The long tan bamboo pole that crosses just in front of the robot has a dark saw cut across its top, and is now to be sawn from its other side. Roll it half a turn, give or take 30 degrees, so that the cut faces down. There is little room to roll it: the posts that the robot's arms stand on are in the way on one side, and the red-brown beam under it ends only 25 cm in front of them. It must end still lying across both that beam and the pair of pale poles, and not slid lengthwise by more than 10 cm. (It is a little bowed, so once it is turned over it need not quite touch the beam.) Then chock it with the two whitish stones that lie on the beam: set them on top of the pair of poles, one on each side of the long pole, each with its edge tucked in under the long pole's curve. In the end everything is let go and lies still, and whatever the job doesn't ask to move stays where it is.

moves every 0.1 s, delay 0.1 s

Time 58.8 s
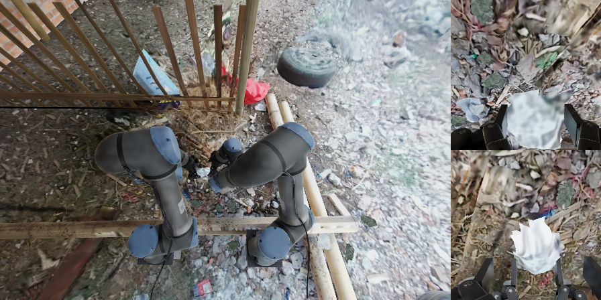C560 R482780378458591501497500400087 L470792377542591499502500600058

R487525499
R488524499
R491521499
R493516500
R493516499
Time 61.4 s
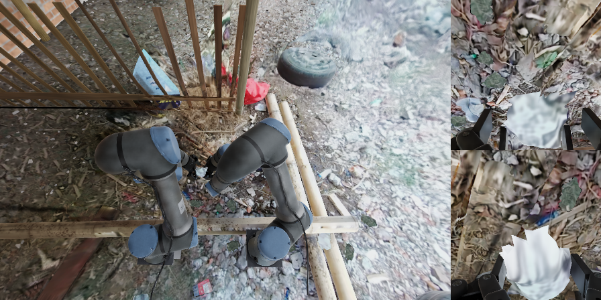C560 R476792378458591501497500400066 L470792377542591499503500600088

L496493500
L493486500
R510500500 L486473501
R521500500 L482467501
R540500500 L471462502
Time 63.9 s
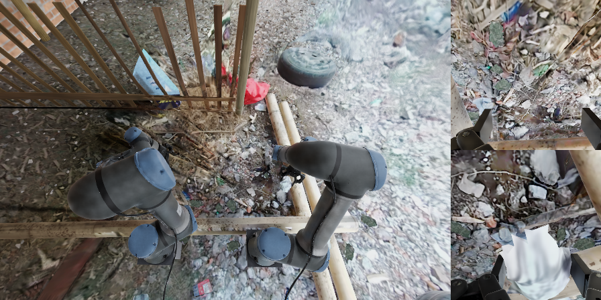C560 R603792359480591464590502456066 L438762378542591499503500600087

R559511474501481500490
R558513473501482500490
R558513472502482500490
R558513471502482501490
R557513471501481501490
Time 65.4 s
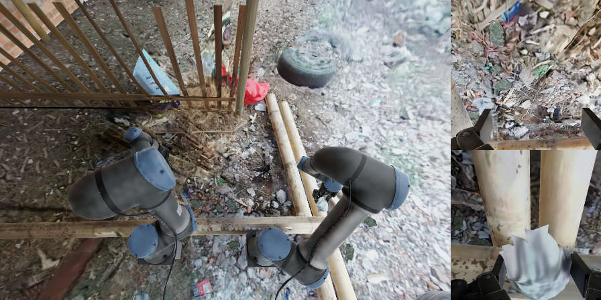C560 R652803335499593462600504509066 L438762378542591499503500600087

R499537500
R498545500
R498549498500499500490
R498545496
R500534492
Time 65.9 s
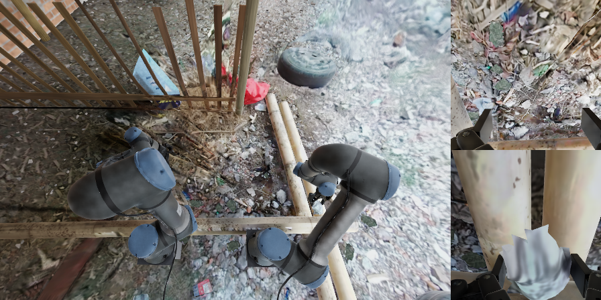C560 R651820334499593462599504509066 L438762378542591499503500600087

R501525489
R502515488
R501511489
R500505494
R500502497
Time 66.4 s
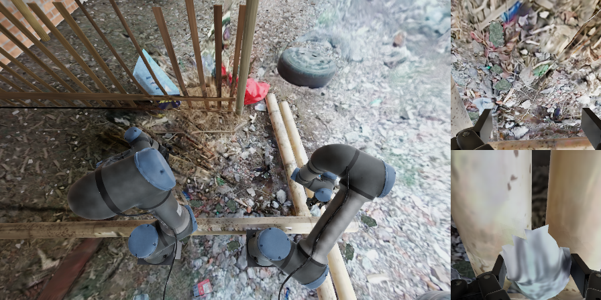C560 R651830330500593462599504509066 L438762378542591499503500600087

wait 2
R500501499
R500502499
R500503499
R500502500
R500502500
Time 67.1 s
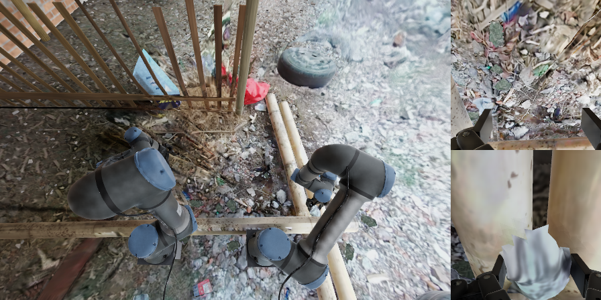C560 R651830330499593462599504509066 L438762378542591499503500600087

R500502501
R500503501
R501502501
R501502500
R500502500
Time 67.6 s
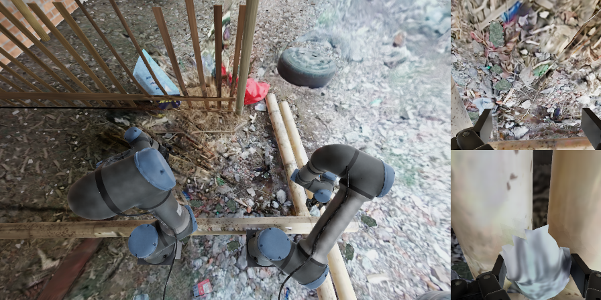C560 R651831330499593462599504509066 L438762378542591499503500600087

R500503500
R500502500
R500502501
R500502501
R500503501
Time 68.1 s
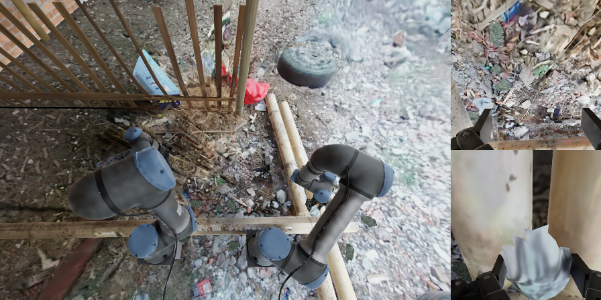C560 R651832330499593462599504509066 L438762378542591499503500600087

R500502500
R500500500
R500500500
hold
hold
R500499500
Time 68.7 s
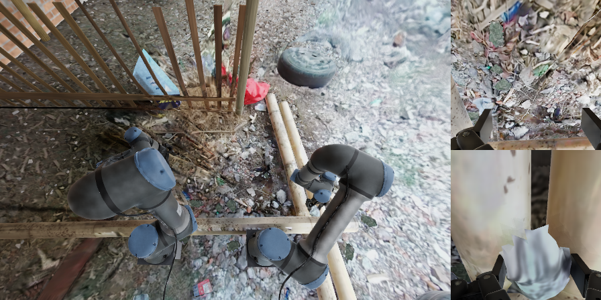C560 R652832330500593462599504510066 L438762378542591499503500600087

R500497500
R500498500
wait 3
R500499499
R500499498
R500499497
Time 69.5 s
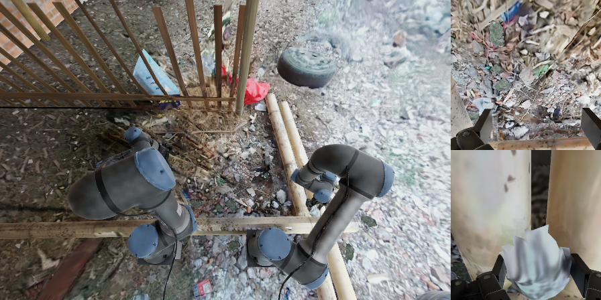C560 R651832330499593462599504509066 L438762378542591499503500600087

R501500498
R501500498
R501500498
R501500497
R501500497
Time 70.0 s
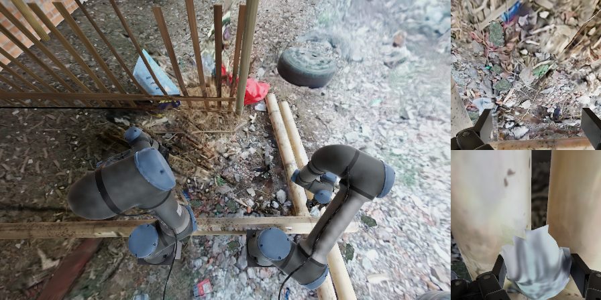C560 R652832329499593462599504509066 L438762378542591499503500600087

R501500497
R500500497
R500499497
R500499497
R501499497
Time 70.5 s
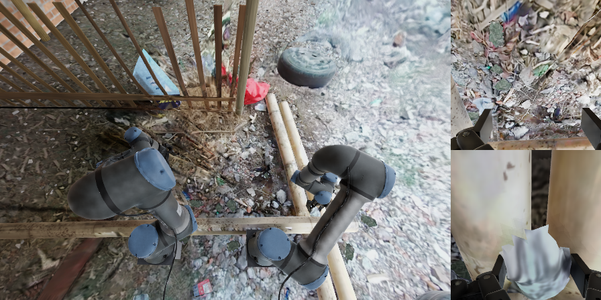C560 R652832328499593462599504509066 L438762378542591499503500600087

R500500500
R500500500
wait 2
R500501499
R500502499
R500502499
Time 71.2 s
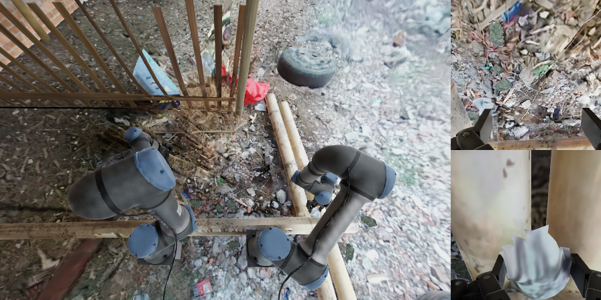C560 R652832327500593462599504509066 L438762378542591499503500600087

hold
hold
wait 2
R500500500500500500520
R500500500500500500520
R500500500500500500520
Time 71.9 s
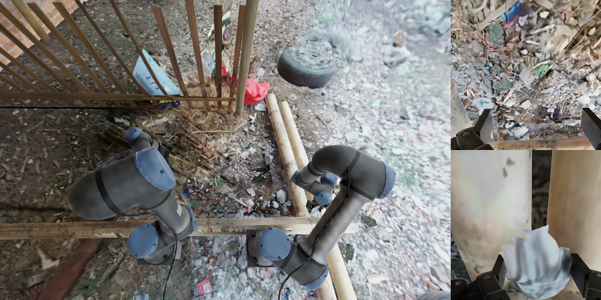C560 R652832327500593462599504509068 L438762378542591499503500600087

R500500500500500500515
hold
hold
R500494503
R500487505
R500475510
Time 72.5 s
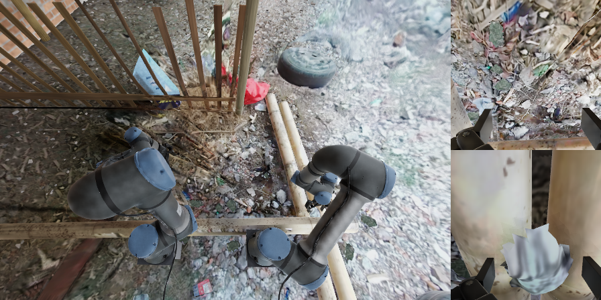C560 R652831327500592462599504509086 L438762378542591499503500600087

R500468512
R499454512
R499446510
R499435508
R500433505
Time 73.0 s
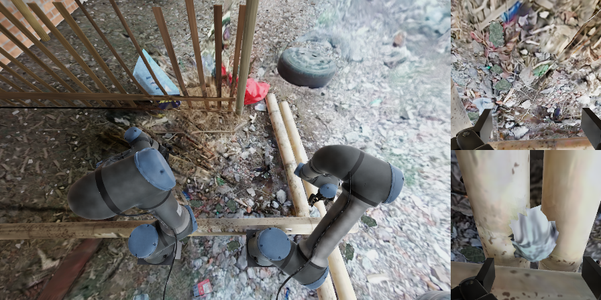C560 R652813332500592462599504509086 L438762378542591499503500600087

R500437504
R499445503
R499461503
R500471503
R500487502
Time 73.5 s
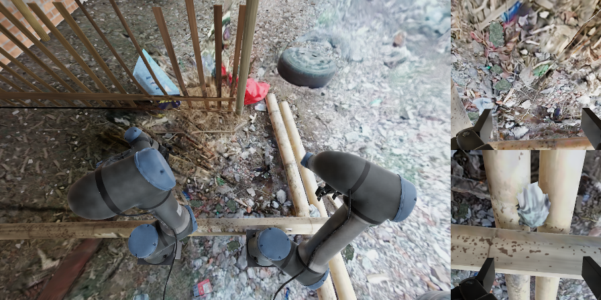C560 R652789333500592462599504509086 L438762378542591499503500600087

R500493502
hold
hold
hold
hold
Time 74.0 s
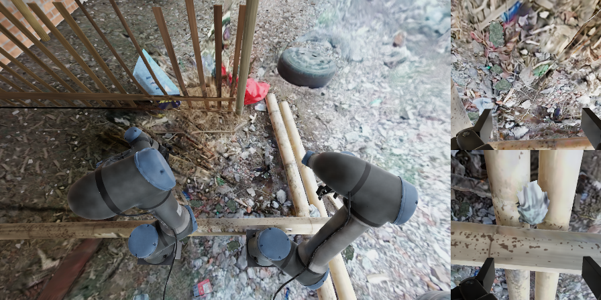C560 R652786333500592462599504509086 L438762378542591499503500600087

hold
hold
hold
hold
hold
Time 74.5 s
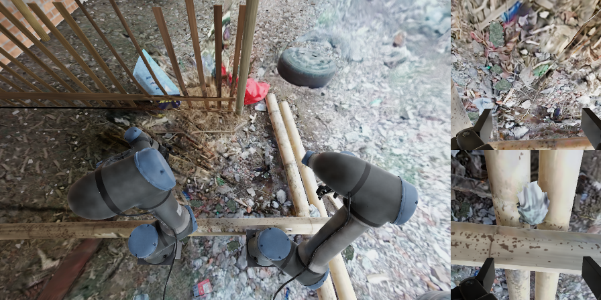C560 R652786333500593462599504509086 L438762378542591499503500600087

hold
hold
hold
hold
hold
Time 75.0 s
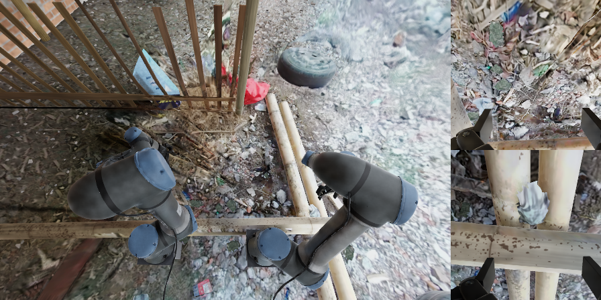C560 R652786333500593462599504509086 L438762378542591499503500600087

done
